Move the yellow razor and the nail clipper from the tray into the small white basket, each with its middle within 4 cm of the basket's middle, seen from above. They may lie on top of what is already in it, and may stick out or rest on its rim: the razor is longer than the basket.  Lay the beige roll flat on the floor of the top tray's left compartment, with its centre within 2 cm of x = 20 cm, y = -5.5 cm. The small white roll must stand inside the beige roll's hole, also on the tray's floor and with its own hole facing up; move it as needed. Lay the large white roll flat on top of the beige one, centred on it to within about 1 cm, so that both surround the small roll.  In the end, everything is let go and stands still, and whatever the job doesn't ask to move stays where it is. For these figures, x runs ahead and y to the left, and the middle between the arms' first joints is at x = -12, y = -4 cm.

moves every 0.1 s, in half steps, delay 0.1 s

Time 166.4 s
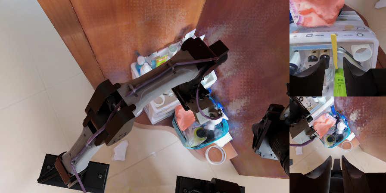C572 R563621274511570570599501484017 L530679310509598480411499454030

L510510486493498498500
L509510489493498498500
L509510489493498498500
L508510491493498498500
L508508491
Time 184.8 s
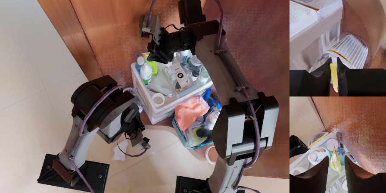C572 R502664340420558514516499599027 L493736307550583526429556457009

R503488501
R503488501
R501488502
R501488502
R503488501
R503488501
R501488502
R503488501
R501488502
R503488501504502499473
R503488501504502499473
R501488502504502499488
R500486500504500501494
R501486502504500501494
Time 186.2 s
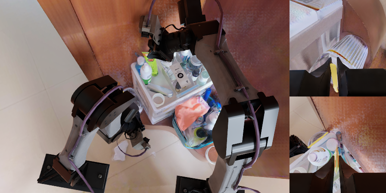C572 R502664340420558514516499599007 L493736307550583526429556457009

R500486500504500501494
R516464497509500510494
R530442495514498517494
R536438489511498522494
R540436487512498526494
R536438482512496526494
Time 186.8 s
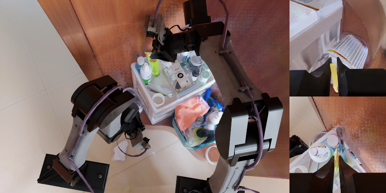C572 R504664340418556514517500599007 L493736307550583526429556457009

R532442482513496527494
R527450485514494525494
R523456487515496522494
R512466492516496516494
R504470492512496511494
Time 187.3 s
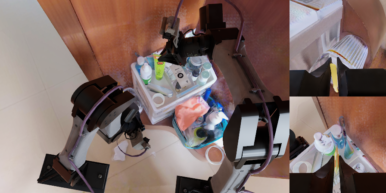C572 R511663337412546514518504598007 L493736307550583526429556457009

R500472494511496507494
R499478496508498506494
R499484496508498504494
R501488496505498503494
R501494497
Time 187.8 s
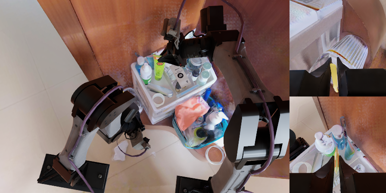C572 R511664337411544514517504598007 L493736307550583526429556457009

R501494497503500501494
R501494497
R501494497
R501494497
R501494497
R501496497
R501494497
R501494497
R501496497
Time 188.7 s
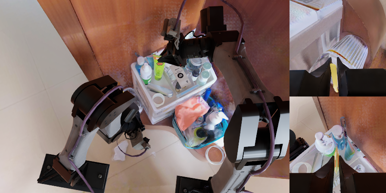C572 R511664337411544514517503598007 L493736307550583526429556457009

R501496497
R501494497
R501494497
R501496497
R501496497
R508482500510500499494
R514470504520500498494
R507472502523500499494
R500472500524498497494
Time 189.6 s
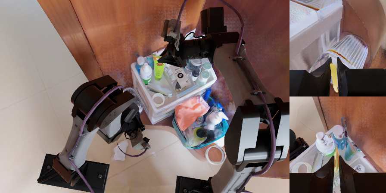C572 R511664336411543515517501599007 L493736307550583526429556457009

R501480502516498499494
R503484503512498498494
R504490505508498500494
R504490505508498500494
R501496504506500500494
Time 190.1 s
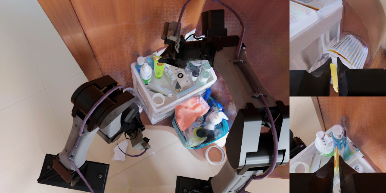C572 R511664336411543516517497599007 L493736307550583526429556457009

R501502502502500499494
R501504502499502498494
hold
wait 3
R502504499499500498528
R502504499499500498528
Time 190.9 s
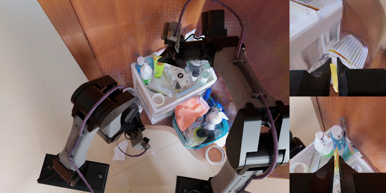C572 R511664337411542517517496599010 L493736307550583526429556457009

R500502500499500498521
hold
hold
R498496501
R498496501
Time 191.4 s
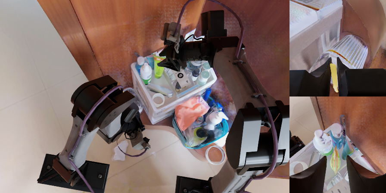C572 R511665337412544517517497598034 L493736307550583526429556457009

R498496501
R498494501
R498496501
R498494501
R498496501
R498496501
R498496501
R498494501
R498494501
R498494501
R499494503
R497494503
R499494503
R498474507505498503500
R497454511509498501500
R498434513513498502500
R497416516518500503500
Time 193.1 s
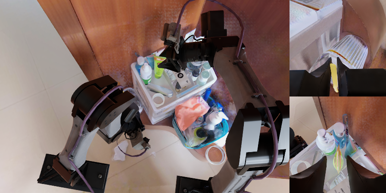C572 R511664336412544516517499598034 L493736307550583526429556457009

R497406511518500503500
R497394505515498502500
R502394485510512499500
R506402465510524497500
R512432446500544492500
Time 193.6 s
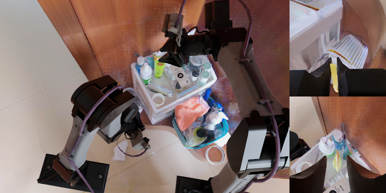C572 R511653335413545519520496598034 L493736307550583526429556457009

R516468438486560490500
R521502441476572489500
R529518445471580488500
R533522452473584487500
R536520460477586486500
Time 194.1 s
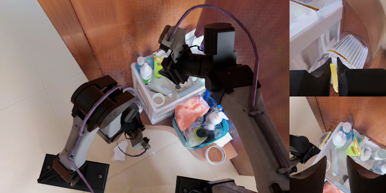C572 R512649323425552541547497588034 L493736307550583526429556457009

R535524470479582486494
R535528479479578486494
R536546487477574486492
R532560488474572485500
R531560490477570486489
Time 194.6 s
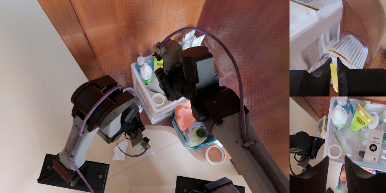C572 R514658313456568558581504558026 L493736307550583526429556457009

R527560494479570486491
R526570496479568486495
R522574497481566487500
R521570506489552491500
R517562514496538495500
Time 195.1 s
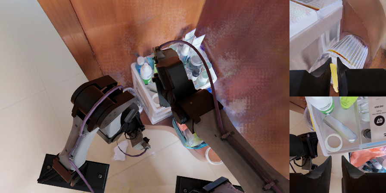C572 R515671310483581557597502525016 L493736307550583526429556457009

R514546519501526497500
R509534516501518497500
R510524512501512497500
R507516510501510497500
R507512508501508497500
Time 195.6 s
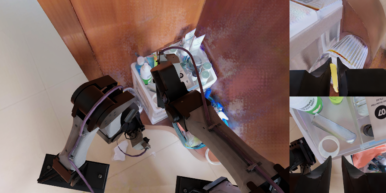C572 R517680311491582557599502513016 L493736307550583526429556457009

R504510507501506497500
R504508507501506496500
R504504507503504495500
R504502507503504497500
R505500509
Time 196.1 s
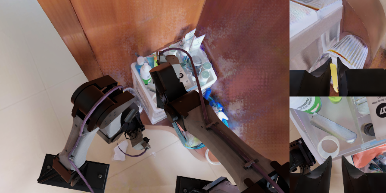C572 R517681311492582556599501512016 L493736307550583526429556457009

R505500509
R505500509
R505500509
R505500509
R506502506
R505502503
R503502501
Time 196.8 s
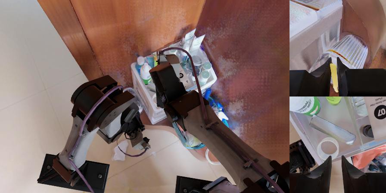C572 R517681312493582557599501511016 L493736307550583526429556457009

hold
hold
hold
R506508505 L502500499500500500520
R511514507 L500500500500500500520
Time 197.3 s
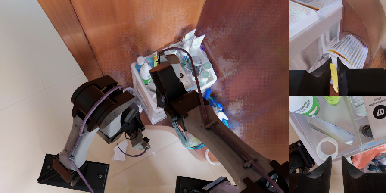C572 R517681312494582558599500510016 L493736307550583526429556457010

R508522506496498501500 L500500500500500500516
R503528503496496501500 L494506495
R503530503496496501500 L494506495
R503532501496494501500 L494506495
R505528503496494501500 L494506495
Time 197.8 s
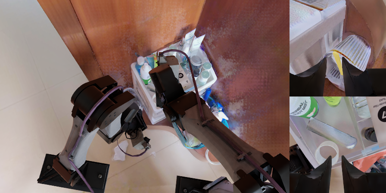C572 R517685313494581558600501510016 L494736308551582527430558459027

R505524503496496501500 L494506495
R505520503 L494506495
R503518503 L494506495
R501516502497498499500 L494506495
R498514501499500498500 L494506495
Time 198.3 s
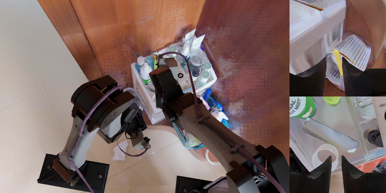C572 R517690314494582557599501510016 L494736308551582527430558459027

R500510500 L494506495
R502504499 L494504495
R502502499500500500484 L497504497
R502502499500500500484 L497504497
R502502499500500500494 L497504497
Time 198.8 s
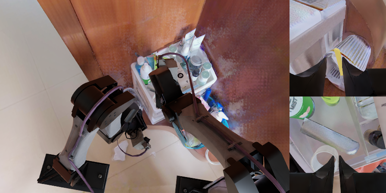C572 R517691314494582557600500510007 L494736308551582527430558459027

R502502499500500500494 L495504497
R502502499500500500494 L495504497
R496476508505500503494 L497504497
R491450518510500505494 L497504497
R491436518510500505494 L497504497
R493422517510500505494 L495504497
R490394520513500507494 L496488501501498502500
R490374520515500508494 L495470504503496501500
R509350510517502507494 L491444497504496501500
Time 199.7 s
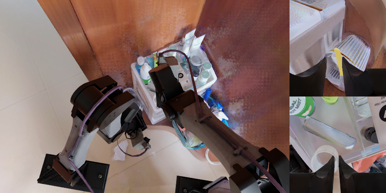C572 R518685313495583555600499510007 L494736307550583526429556458027

R528334495516504505494 L489418493508494500500
R550334478521506506494 L498380482513496494500
R563342468525508505494 L507358468514496491500
R579360452524512503494 L524332478512490490500
R586372446523512501494 L541316496511482488500
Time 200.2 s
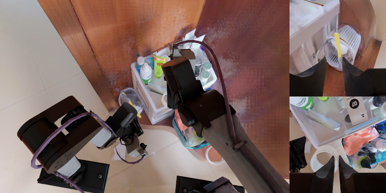C572 R525662305497581558600500506007 L489719298544587523425549456028

R582384447524512503494 L553308515506472492513
R574392449522510504494 L559302528503462495513
R565400448520506504494 L554332531497458503508
R560404445518504505494 L548362533494454506500
R558406444518504503494 L553396548487452504500
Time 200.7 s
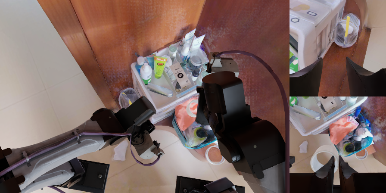C572 R542645292503577564600500496007 L494687295530593521428537442041

R557404442518502503494 L557422562481448500500
R559404440520502502494 L567446580482448495500
R558406438519502500494 L568462590483448493500
R547414443518498498494 L570488596484450490500
R535424451518494498494 L568506596484454488500
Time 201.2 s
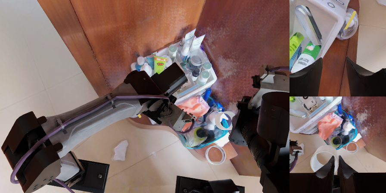C572 R557630280511572569599501484007 L504677307516598515447521418041

R519440460516490497494 L556520579489464487500
R507450468512486498494 L546526559496476487500
R497460478510486497494 L537518539500486487500
R495462483512486498494 L536508535502490487500
R495486497502490499494 L527500533504492486500
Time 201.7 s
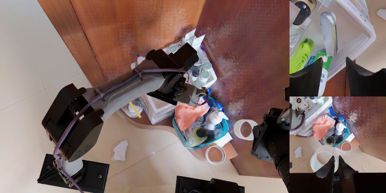C572 R563623273514568572598500481007 L512684317514598510463515408041

R498504507496494501494 L525494532505492488500
R494504508496494501494 L518504511501496491500
R495502504 L517514493497500497500
R494498500 L517512493
R493496498 L513512494
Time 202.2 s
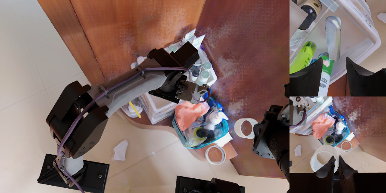C572 R563624274513570570598500482007 L513686319515598510466515407041

R493496498 L511508496
R493496498 L512504498
R492496496 L512504498
R493496498 L512504498
R493496498 L512504498
R493496498 L512504498
R492496496 L510502499
R493496498 L506502500
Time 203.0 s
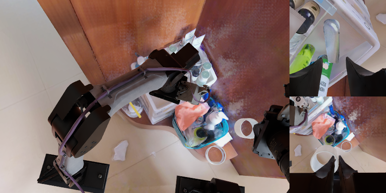C572 R563624274513570570598500482007 L514687318515598509466514407041

R495496497
R495496497
R495496497
R495496497 L505506503501504497500
R495496497 L505512503502508499500
R495496497 L506522500501508502500
